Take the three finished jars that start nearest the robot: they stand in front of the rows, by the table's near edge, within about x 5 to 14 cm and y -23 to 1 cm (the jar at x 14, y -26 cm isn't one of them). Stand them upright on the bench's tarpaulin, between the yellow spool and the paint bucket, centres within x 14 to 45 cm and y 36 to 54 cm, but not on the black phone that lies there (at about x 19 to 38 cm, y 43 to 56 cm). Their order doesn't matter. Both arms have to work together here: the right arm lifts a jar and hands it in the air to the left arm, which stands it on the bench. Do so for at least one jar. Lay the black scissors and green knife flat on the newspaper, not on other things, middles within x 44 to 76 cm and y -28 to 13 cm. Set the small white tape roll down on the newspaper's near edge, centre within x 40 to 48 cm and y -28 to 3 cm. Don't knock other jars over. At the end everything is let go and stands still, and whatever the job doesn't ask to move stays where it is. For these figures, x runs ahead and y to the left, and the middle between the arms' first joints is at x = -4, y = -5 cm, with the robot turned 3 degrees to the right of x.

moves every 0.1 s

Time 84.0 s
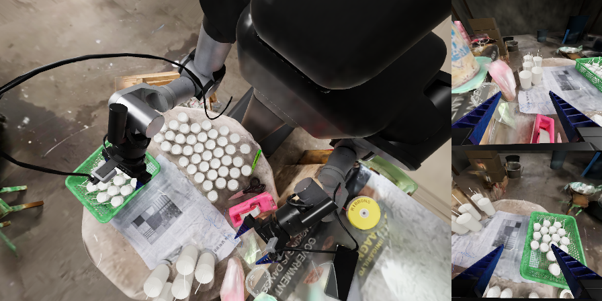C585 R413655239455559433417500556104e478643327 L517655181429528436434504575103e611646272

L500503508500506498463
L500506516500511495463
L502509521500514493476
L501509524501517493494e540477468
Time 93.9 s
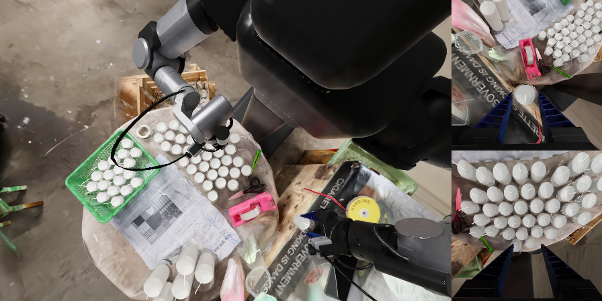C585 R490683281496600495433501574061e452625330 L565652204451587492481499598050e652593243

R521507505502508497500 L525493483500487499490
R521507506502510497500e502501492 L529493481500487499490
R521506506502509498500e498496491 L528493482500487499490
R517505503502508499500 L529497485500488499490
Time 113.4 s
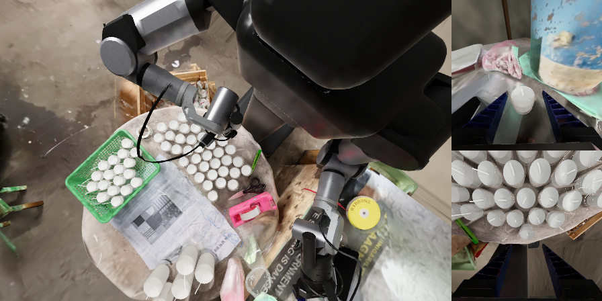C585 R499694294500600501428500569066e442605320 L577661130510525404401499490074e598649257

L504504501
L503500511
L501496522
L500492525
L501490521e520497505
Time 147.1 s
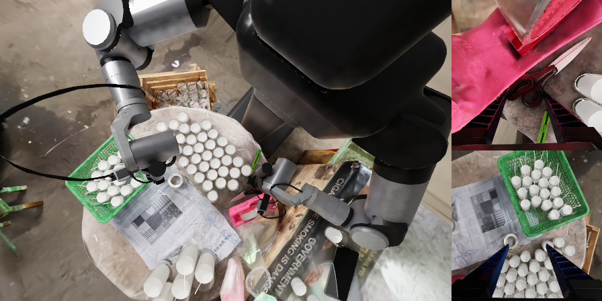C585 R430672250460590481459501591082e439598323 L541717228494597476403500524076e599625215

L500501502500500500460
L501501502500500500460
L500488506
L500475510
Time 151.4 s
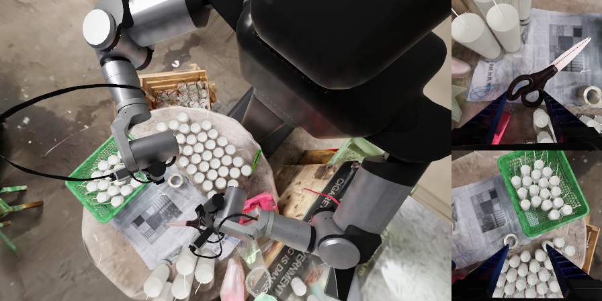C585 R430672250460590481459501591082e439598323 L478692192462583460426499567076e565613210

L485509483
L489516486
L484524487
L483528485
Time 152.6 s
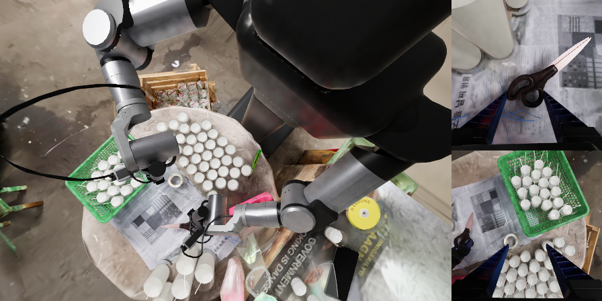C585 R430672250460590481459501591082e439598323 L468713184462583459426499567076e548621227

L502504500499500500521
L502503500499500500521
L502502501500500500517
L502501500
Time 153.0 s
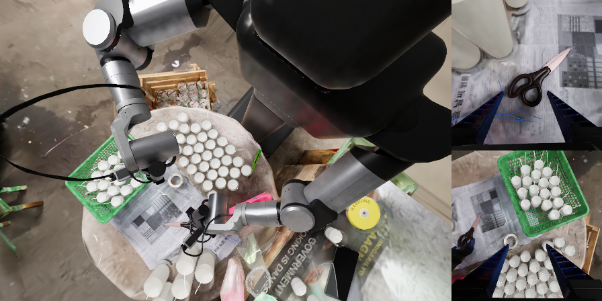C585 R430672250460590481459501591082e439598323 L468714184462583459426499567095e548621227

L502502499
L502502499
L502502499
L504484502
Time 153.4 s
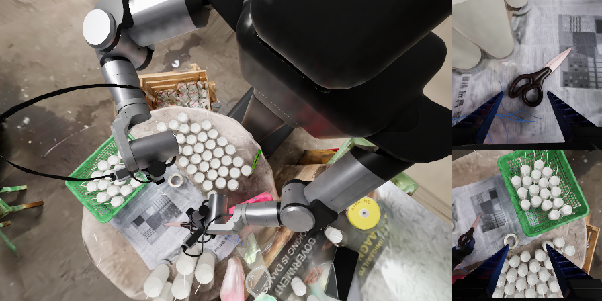C585 R430672250460590481459501591082e439598323 L469713184462583459426500567095e549620225

L506467503
L504458503
L502457506
L501474504
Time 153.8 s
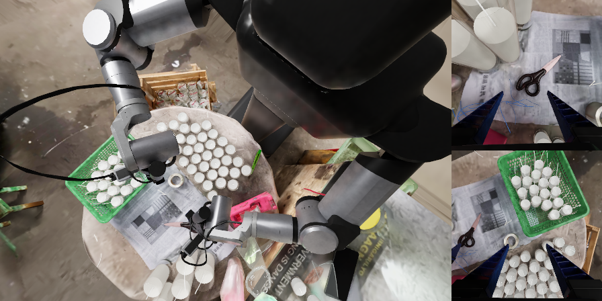C585 R430672250460590481459501591082e439598323 L471697184462583458426500567095e557616216

L499492502
hold
L501502500
L501502500
L501502500
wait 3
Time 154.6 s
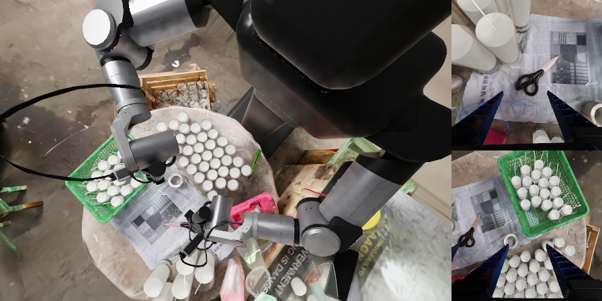C585 R430672250460590481459501591082e439598323 L470696185462583459426500567095e558615215

L513490506501499499460
L524479511502498498460
L531473518504497498460
L534472525505497498470
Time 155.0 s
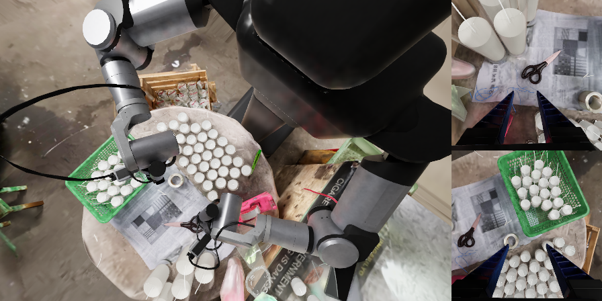C585 R430672250460590481459501591082e439598323 L481689190467586460423500564044e566612210

L531482527505497498482
L525491528505498498493
L524496528505498497500
L523497526504497497500e511509502
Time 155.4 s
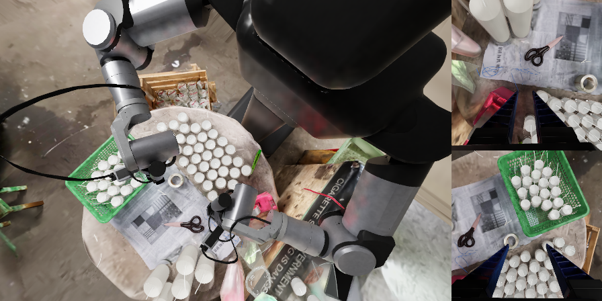C585 R430672250460590481459501591082e439598323 L493685201472589465420499560032e573612207

L522500528505497497500e510512504
L521502530506497498500
L521501529505497498500
L523502528505497497500
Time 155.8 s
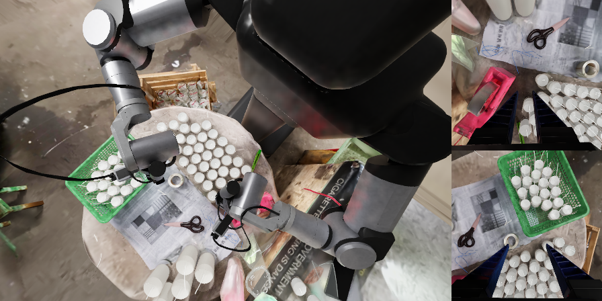C585 R430672250460590481459501591082e439598323 L502686213477593470417498556032e576616209

L523502528505497497500
L523502527505497497500
L523502528505497497500
L523501528505497497500
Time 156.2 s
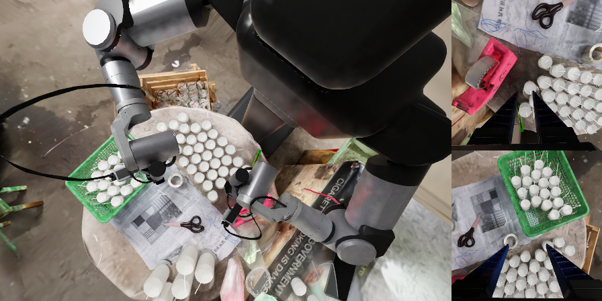C585 R430672250460590481459501591082e439598323 L511687224483596476414497551032e579618209

L523502529505497497500e503499499
L522502529505497497500e501497498
L522501526504498496500
L522501527505498497500
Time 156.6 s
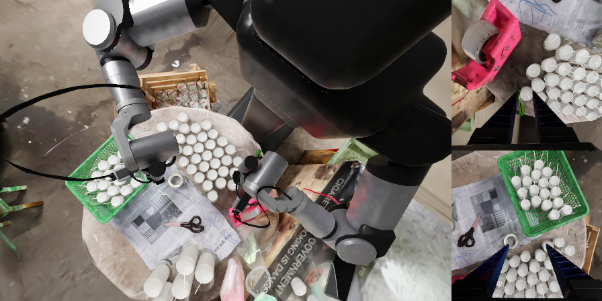C585 R430672250460590481459501591082e439598323 L520687236489598482411498546032e580618210

L523503530505498497500
L524503529505497496500e500497498
L523503530505497497500e498494496
L520501523504498498500
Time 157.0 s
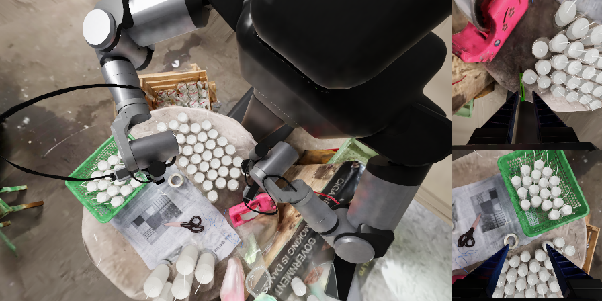C585 R430672250460590481459501591082e439598323 L530689248494599489409499542032e580619210

L517502521504499498500
L515502516503499498500
L509501511e494490495
L505504507e491488493
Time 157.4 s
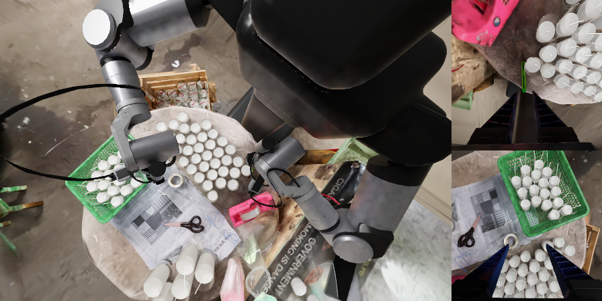C585 R430672250460590481459501591082e439598323 L534690254496600493408499540032e581619210

L504507502499500500500
L505508504
L504507504
L504506504499499499500e493495498
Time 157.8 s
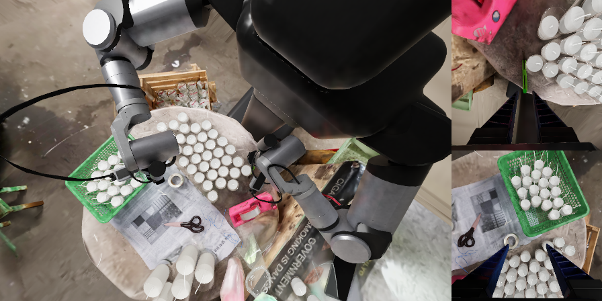C585 R430672250460590481459501591082e439598323 L536693256496600493408499539032e580618210

L504506504e491493497
L502505503
L502505502
L501503501
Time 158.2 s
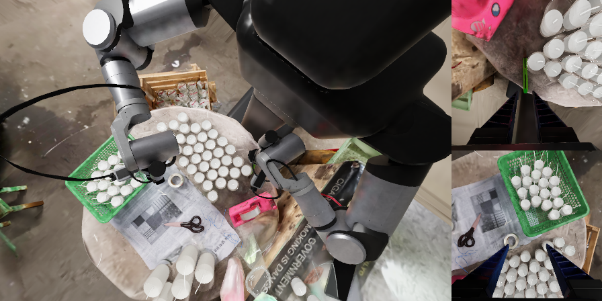C585 R430672250460590481459501591082e439598323 L537695257497600492408500539032e577617209

hold
hold
hold
L499513499497501502500
L498526497494503503500
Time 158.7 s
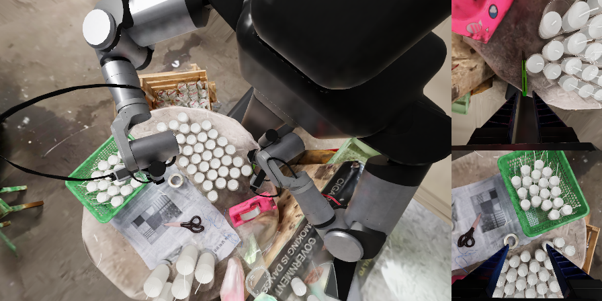C585 R430672250460590481459501591082e439598323 L536698256494599488408499540032e578619211

L503533499494502502500
L502534499495501502500
L503531501496501500500
L503528500497500500500
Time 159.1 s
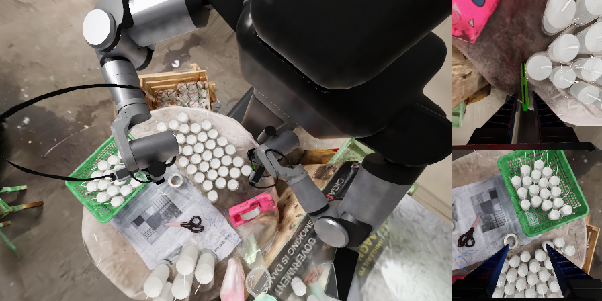C585 R430672250460590481459501591082e439598323 L536711256491598482409499542032e578625215

L502520500
L503514499
L500508500
L500505500
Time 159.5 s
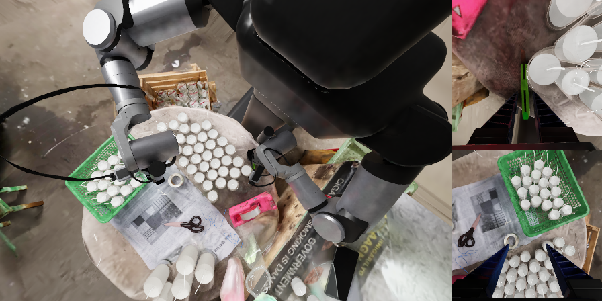C585 R430672250460590481459501591082e439598323 L537716256491598481409500541032e578627217

L500502500500501500468
L500501499500500500468
L500501500500500500482
L500501500500500500485
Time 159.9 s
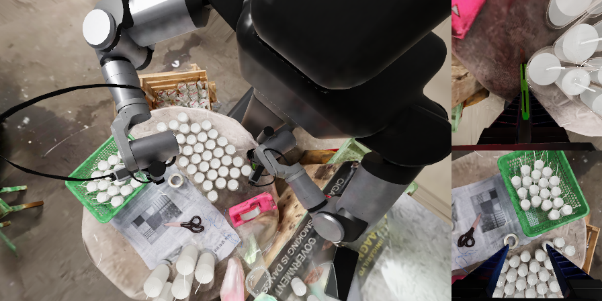C585 R430672250460590481459501591082e439598323 L537717256491598481409500542016e578627216

L500501499500500500485
L500501499500500500485
L503488497
L506475495501500499490
L505459494504500499490
L503449494507500498490
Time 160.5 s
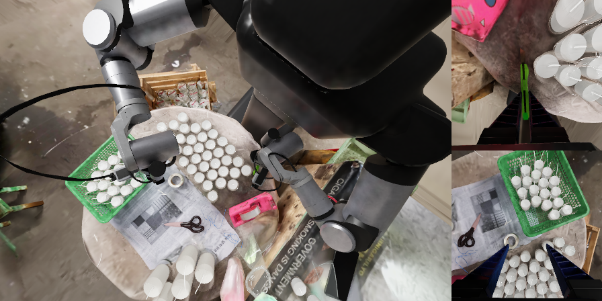C585 R430672250460590481459501591082e439598323 L540705255494599486409501541016e580622212

L499450496506500498490
L495454498505501499490
L496474499503501500490
L496491497
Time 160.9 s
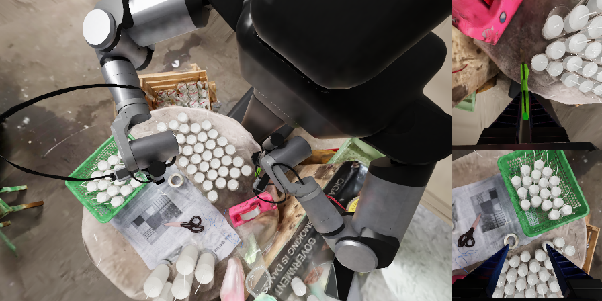C585 R430672250460590481459501591082e439598323 L539691255496600492409500542016e580613207

hold
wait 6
L486499493499505502490
L473498486497509504490
L477499487497506503490
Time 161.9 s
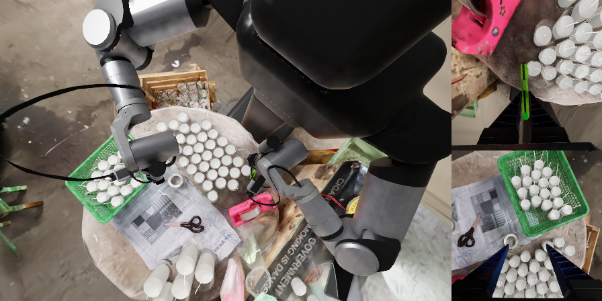C585 R430672250460590481459501591082e439598323 L534690251492599490413499549016e578611206

L477499489498507503490
L471499486498510503490
L466498483497510504490
L467498483496510505490
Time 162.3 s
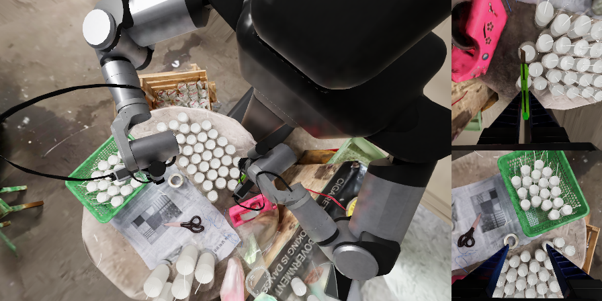C585 R430672250460590481459501591082e439598323 L522690245486598488421496561016e574608205

L468498483496510504490
L467499482497510504490
L480500489498505503490
L481499488498505502490
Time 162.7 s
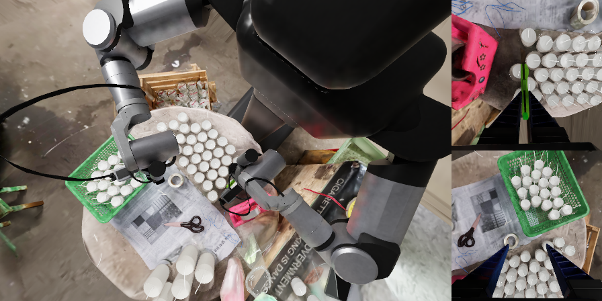C585 R430672250460590481459501591082e439598323 L511689239480597486430495571016e571606205

L474499484497509503490
L468498479497509504490
L481499487498505502490e498502501
L481499487498504502490e498503502
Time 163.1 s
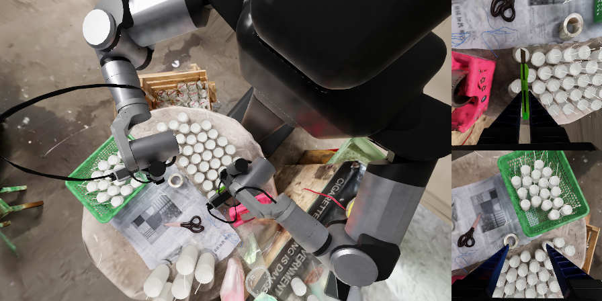C585 R430672250460590481459501591082e439598323 L501688233474595485438496579016e569604205

L475500484498508503490
L470498478497509504490
L481499487498504503490
L482499487498504502490
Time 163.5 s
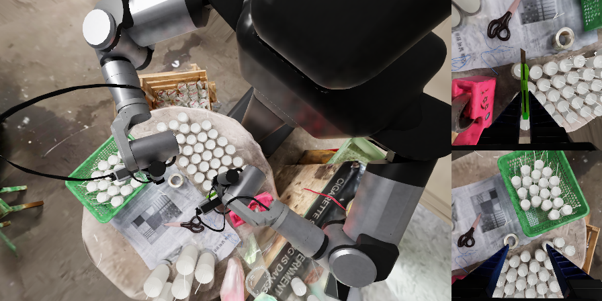C585 R430672250460590481459501591082e439598323 L492688226469594485447496585016e567603205

L475499482498508503490
L471498476497508504490
L482499485498504502490
L482499487499505502490
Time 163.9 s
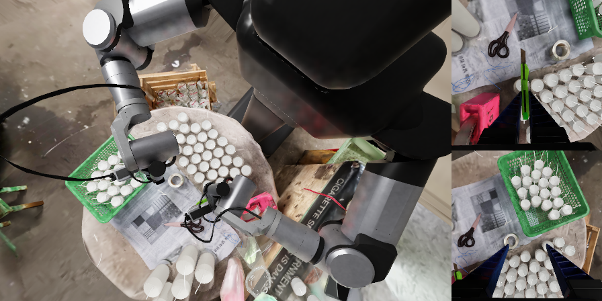C585 R430672250460590481459501591082e439598323 L483687219464592486457497590016e564602206

L475499482498508503490e493504504
L471497475497507503490e491505505
L483500487499504502490
L483503486499504502490
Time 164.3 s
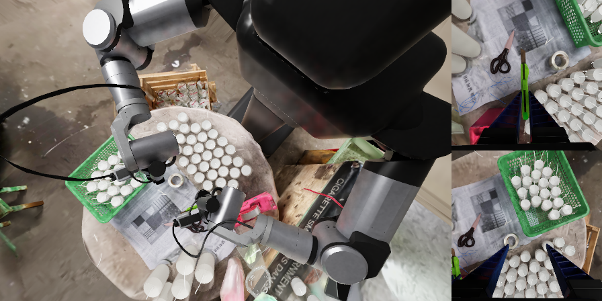C585 R430672250460590481459501591082e439598323 L474687212459590487467498594016e561603207

L476506482498507503490
L472506476497507503490
L481519483498504502490
L489530490
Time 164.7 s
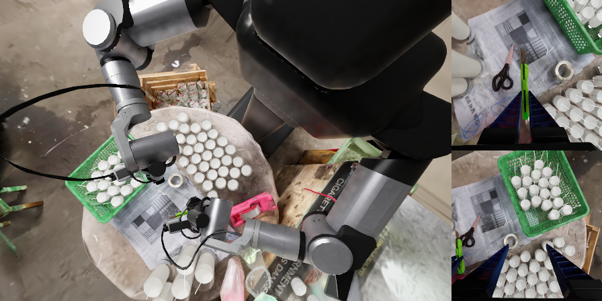C585 R430672250460590481459501591082e439598323 L464691206454588488475500597016e556606211

L496538494500501499490
L498538495
L501538496
L503533499
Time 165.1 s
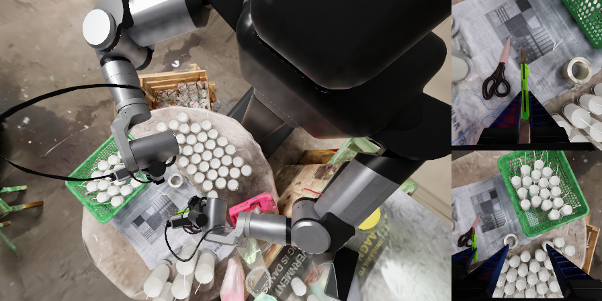C585 R430672250460590481459501591082e439598323 L463705204454588489476500597016e551613218

L503527500
L502525500
L502521500
L503516499
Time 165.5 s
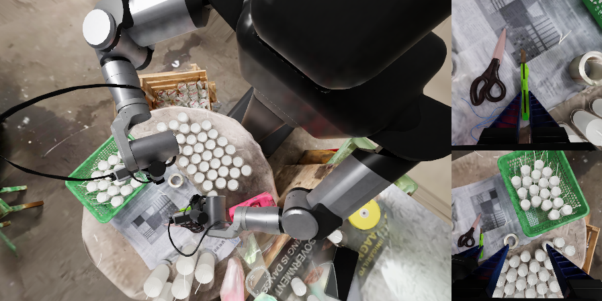C585 R430672250460590481459501591082e439598323 L462714204454588489476500597016e548617223

L503510499
L504508499
L503506500500499500514
L503505500500499500513
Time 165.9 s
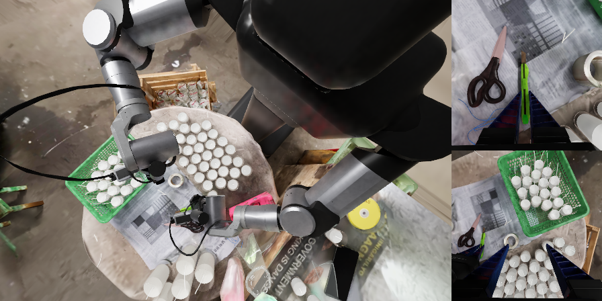C585 R430672250460590481459501591082e439598323 L463715204454588489475500597022e548618224

L503504501500500499510
L501502501
hold
hold
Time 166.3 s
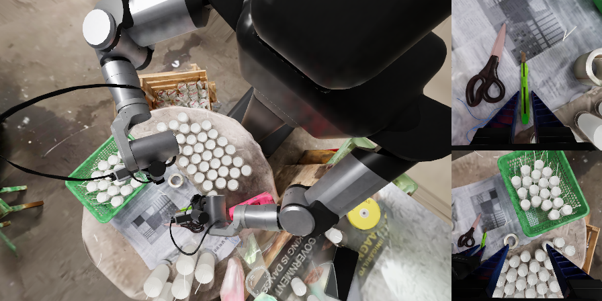C585 R430672250460590481459501591082e439598323 L463716204454588489475500597027e548618224

L502484501
L504467502
L506453503
L509449509e526483473
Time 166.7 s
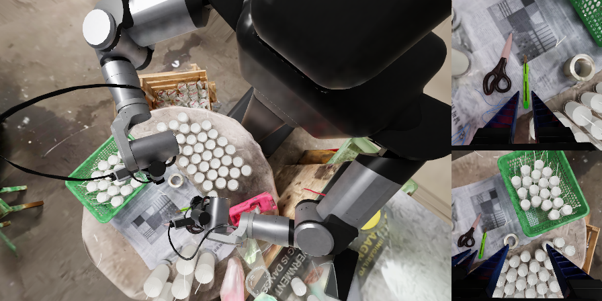C585 R430672250460590481459501591082e439598323 L466702204455589488474500597027e555611215

L514448509500502501540e529484476
L516449511501501501540
L518455509500501500529
L514459509500501501510
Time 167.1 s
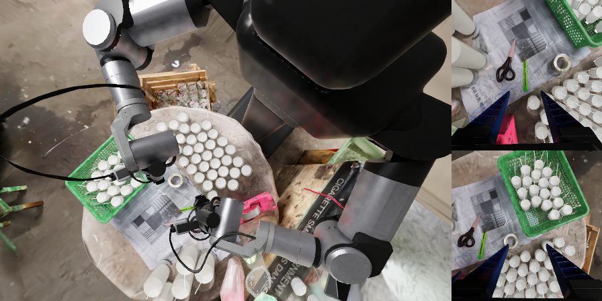C585 R430672250460590481459501591082e439598323 L473682207455589488475500597069e564604206

L508478506
L501493503
hold
hold
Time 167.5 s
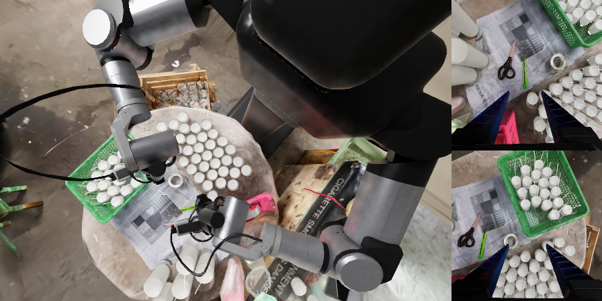C585 R430672250460590481459501591082e439598323 L474679208454588489475500597070e567602205

hold
hold
hold
hold
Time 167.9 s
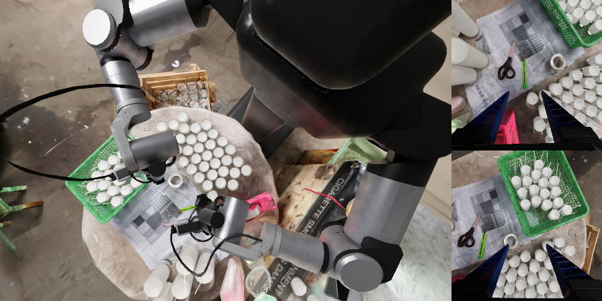C585 R430672250460590481459501591082e439598323 L474679208454588489475500597070e567602205

hold
hold
hold
hold
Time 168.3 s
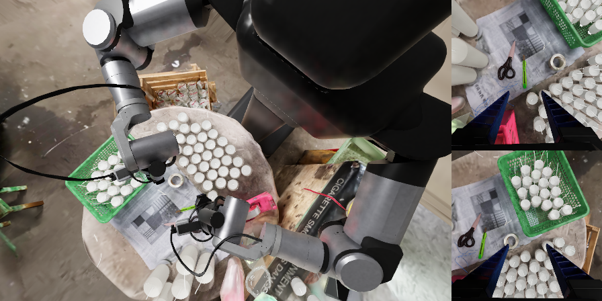C585 R430672250460590481459501591082e439598323 L474679208454588489475500597070e567602205

hold
hold
hold
